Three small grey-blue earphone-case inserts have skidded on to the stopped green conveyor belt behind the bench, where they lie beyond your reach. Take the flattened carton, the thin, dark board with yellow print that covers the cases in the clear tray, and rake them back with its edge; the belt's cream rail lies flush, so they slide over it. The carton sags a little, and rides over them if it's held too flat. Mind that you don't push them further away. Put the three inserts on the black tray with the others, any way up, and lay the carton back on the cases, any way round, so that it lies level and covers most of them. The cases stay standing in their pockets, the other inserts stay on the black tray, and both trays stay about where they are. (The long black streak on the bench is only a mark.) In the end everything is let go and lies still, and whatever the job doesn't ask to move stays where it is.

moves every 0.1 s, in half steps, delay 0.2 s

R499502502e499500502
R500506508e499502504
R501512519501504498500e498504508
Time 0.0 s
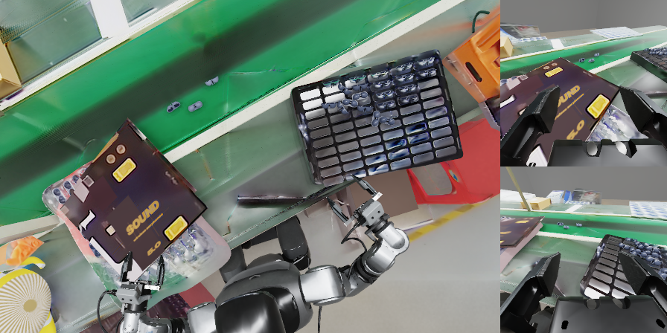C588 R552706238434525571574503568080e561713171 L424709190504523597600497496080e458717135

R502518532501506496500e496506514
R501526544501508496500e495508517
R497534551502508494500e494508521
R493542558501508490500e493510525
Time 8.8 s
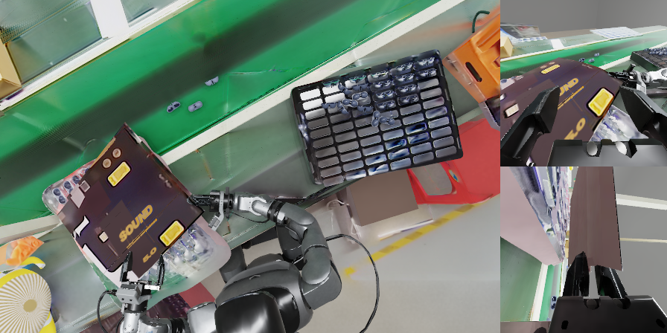C588 R444731227401490505509401490010e529715210 L424709190504523597600497496080e458717135

R498488506
R499494504
hold
hold
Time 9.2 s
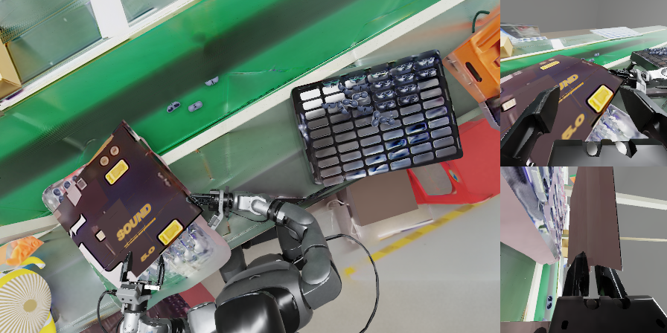C588 R444729228401487506512401489010e530715210 L424709190504523597600497496080e458717135

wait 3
R509490519499510498491
R517478536497520495491
R528460559494532492492
R531450570492538492492
R538440582488540491491
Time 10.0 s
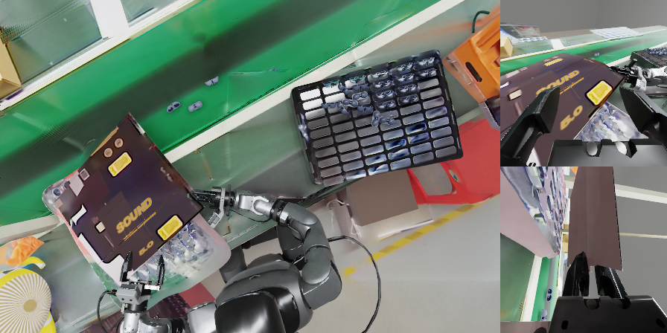C588 R446727232401490514509401489010e532715210 L424709190504523597600497496080e458717135

R543436590486538490492
R547434595479532486491
R547432595473528485492
R546432593469526486491
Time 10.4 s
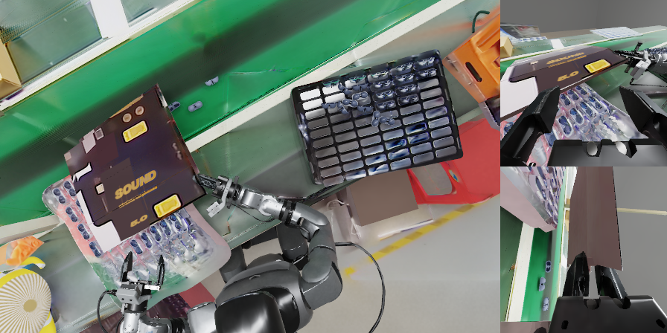C588 R453718247407499536499400495010e538715211 L424709190504523597600497496080e458717135

R546432593466526487492
R547440589464522486492
R549444587463520484492
R546448583461516483491
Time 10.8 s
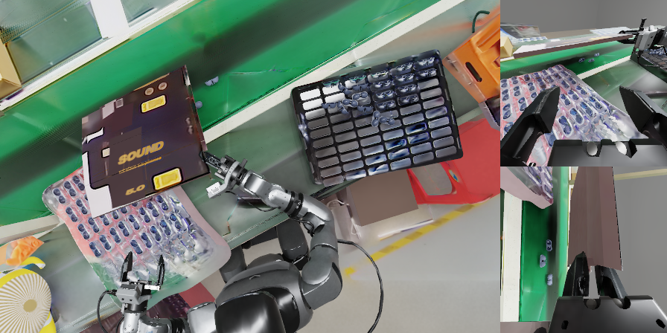C588 R460707263414516549490402515010e540710217 L424709190504523597600497496080e458717135

R544454578460514485492
R540466566464512488492
R539472558468510489492
R533476548472508490492
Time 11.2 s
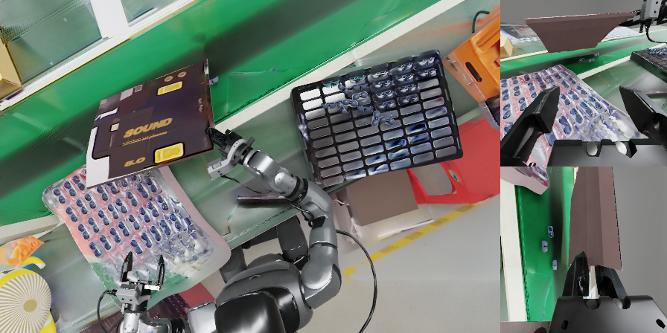C588 R466698276421535550484409537010e538700226 L424709190504523597600497496080e458717135

R530478543473506491492
R529478541475504491491
R529478541475504491492
R523484529485504494491
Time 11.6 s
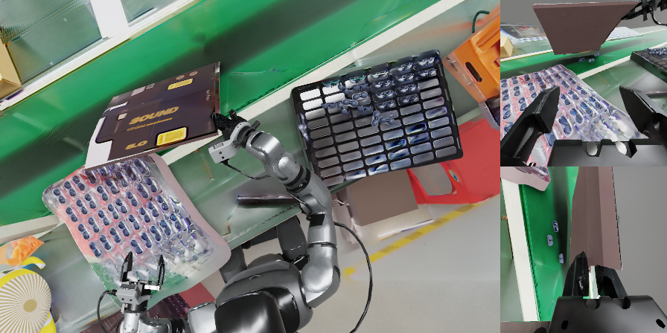C588 R470694284424547545480418553010e535692230 L424709190504523597600497496080e458717135

R517492515493502496492
R513494507
R509490506
R509488506
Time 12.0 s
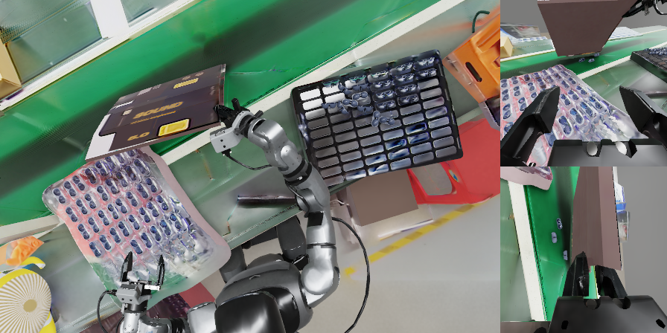C588 R472693287427554541478424561010e533686232 L424709190504523597600497496080e458717135

R509486506
R507490504
R503494503
hold
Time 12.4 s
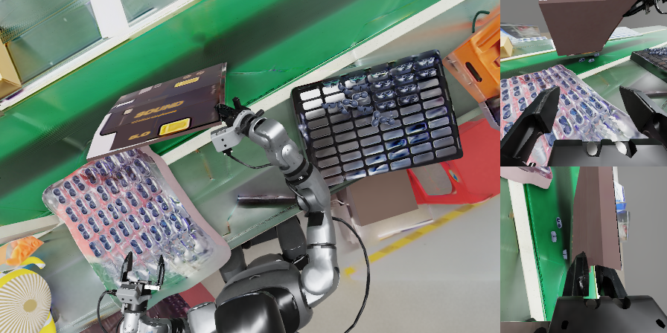C588 R473692288427554541478424561010e533686233 L424709190504523597600497496080e458717135

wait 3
R499510502499502498491
R497520505497502497491
R497520505
R495522503497502495491
R495518503
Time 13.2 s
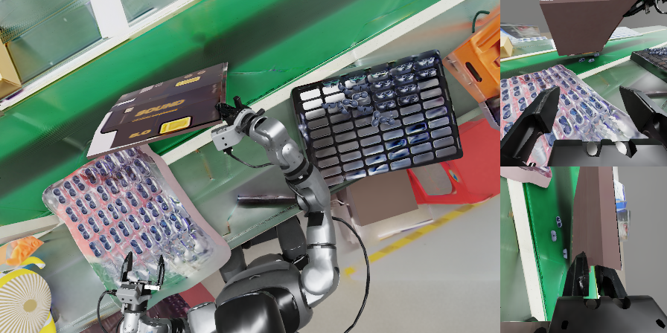C588 R473693288427555541478425562010e533686233 L424709190504523597600497496080e458717135

R495518503
R497516503499500496492
R495514503
R495516503
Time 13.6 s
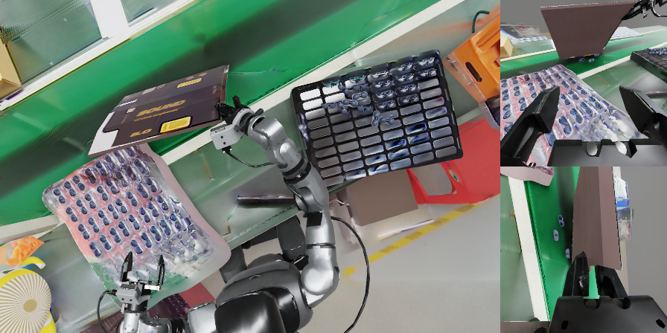C588 R472696289428556541478426563010e532686233 L424709190504523597600497496080e458717135

R495516503499500496491
R496514501
R498512501
R498508499
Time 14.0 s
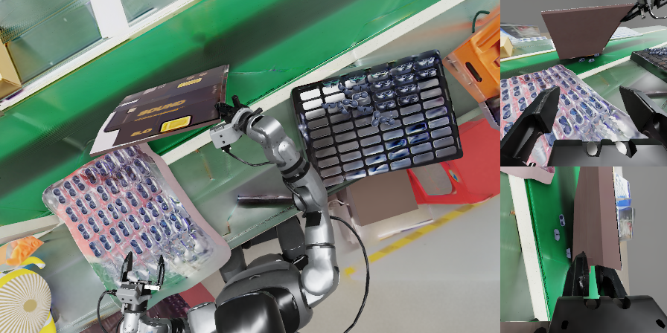C588 R472698289429557541477427564010e531685233 L424709190504523597600497496080e458717135

R498508499
R498508499
R498508499
R500506500
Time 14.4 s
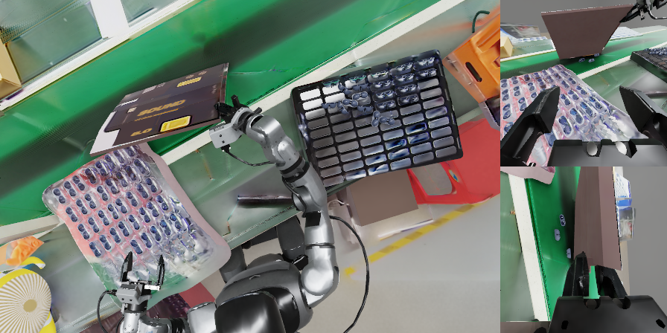C588 R472698289429558540477427564010e531685233 L424709190504523597600497496080e458717135

hold
hold
hold
hold
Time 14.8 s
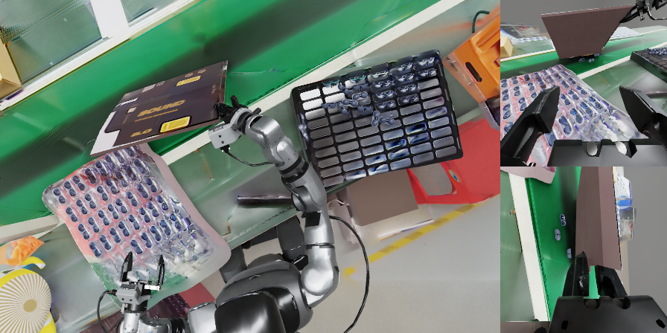C588 R471699289429558540476427564010e531685233 L424709190504523597600497496080e458717135

hold
hold
hold
R517502490
R537504479498496499492
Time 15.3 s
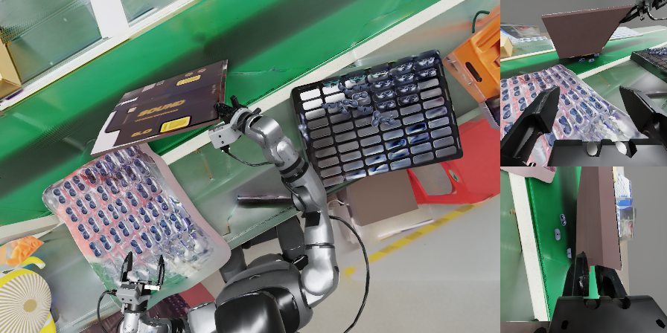C588 R471699289429558540476427564010e531686232 L424709190504523597600497496080e458717135

R556500467498492499492
R564490461498490501491
R549486461499488504491
R548484459498488506492
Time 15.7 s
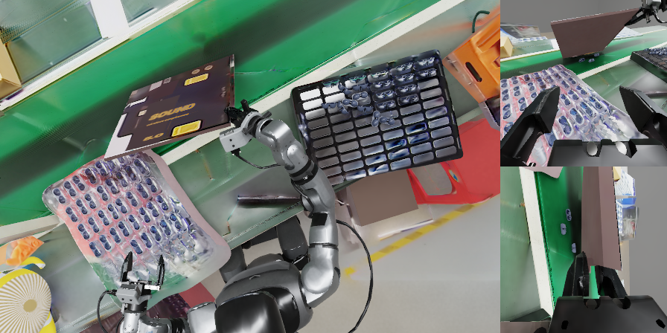C588 R480701286431560539473428564010e538689231 L424709190504523597600497496080e458717135

R555484457498486506491
R553484462499488504491
R552484460499486504492
R555486455497486503492
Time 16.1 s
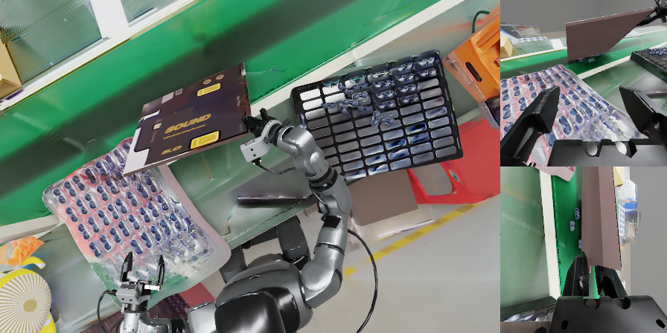C588 R490700280429561535470428563010e548692228 L424709190504523597600497496080e458717135

R551488457497488503492
R548486453498488506491
R550486445498488506491
R546484450499488504492
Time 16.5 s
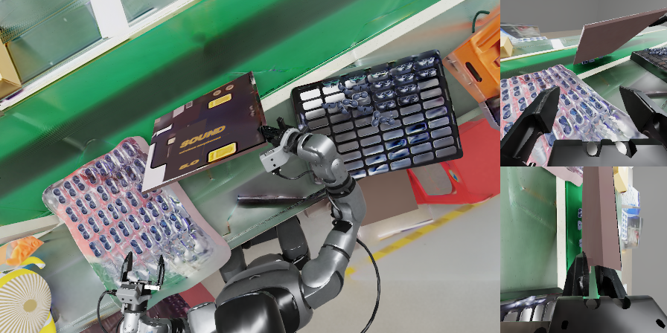C588 R500700273427562529465430562010e557692223 L424709190504523597600497496080e458717135

R545480448499488504492
R548482442497488503492e553480456
R547486448497490503492e553476456
R541482445497490503492
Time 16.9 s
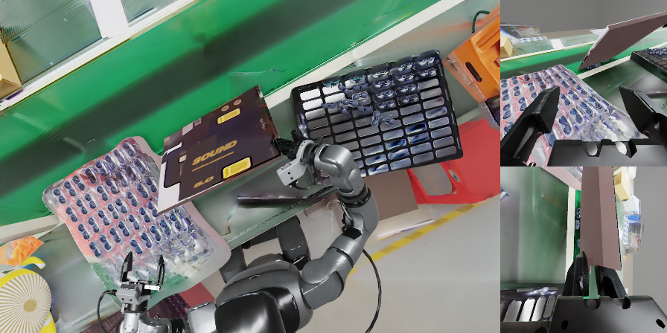C588 R509699265425562524462431561010e565692217 L424709190504523597600497496080e458717135

R542480441497492505492
R543480447497494503492
R545478448498494501491e537476448
R548478442496496501492e536470443
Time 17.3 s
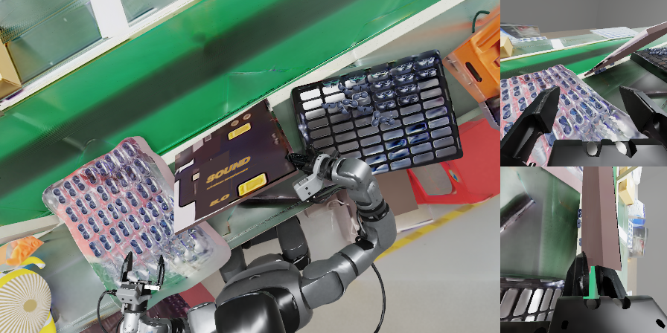C588 R517698255425564519458433561010e573689208 L424709190504523597600497496080e458717135

R543480447496496499492
R536474450497496503492
R536476456498496501492
R536482456496498501492e518478455
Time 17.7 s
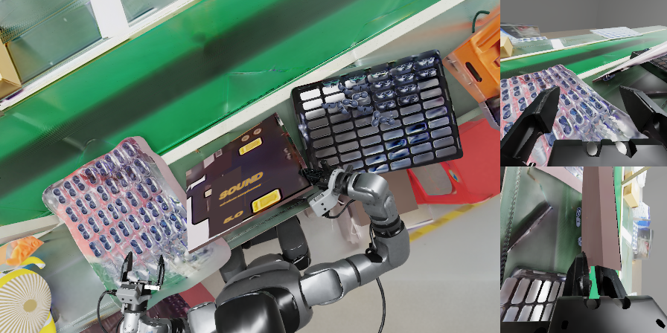C588 R525697246426566515456436562010e579686199 L424709190504523597600497496080e458717135

R530484464496498499491e517470459
R518486478
R506486491
R505494495
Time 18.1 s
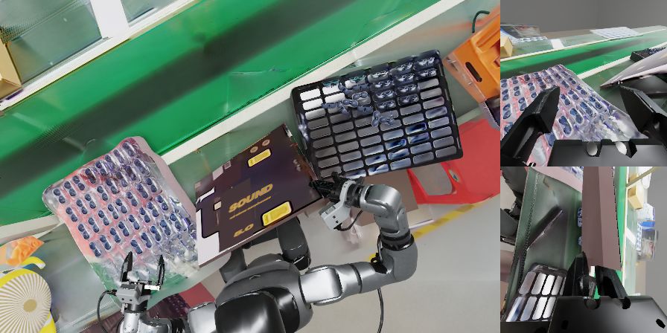C588 R531695239427567513454438563010e581684193 L424709190504523597600497496080e458717135

R493480511499502504491
R483462525502504507492
R486470521500506506491e502462509
R497488510496506507491e503474497
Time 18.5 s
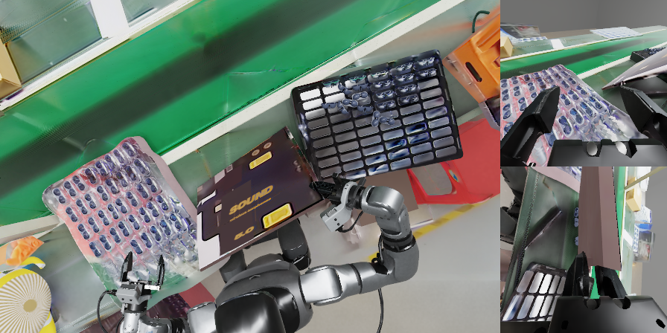C588 R530692239427567513453436560010e581682193 L424709190504523597600497496080e458717135

R503496503497504505491
R501490502500502506492
R503494503
R504496501
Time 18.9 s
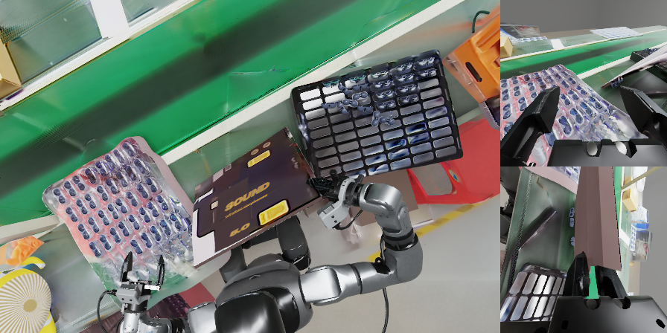C588 R528690241426566515454435561010e581679195 L424709190504523597600497496080e458717135

R502496501
hold
hold
hold
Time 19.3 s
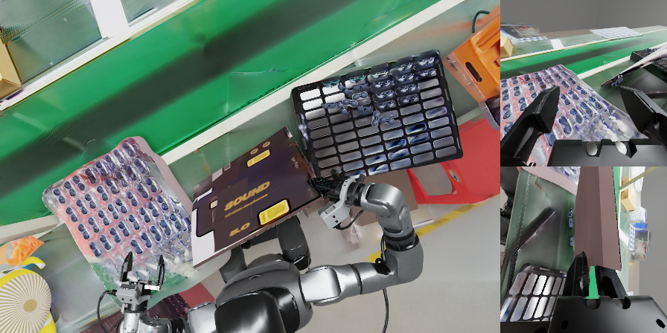C588 R529689241425565515456435561010e581678194 L424709190504523597600497496080e458717135

hold
hold
R484502514507504504491
R466502526514506510492
R448508540524510512492
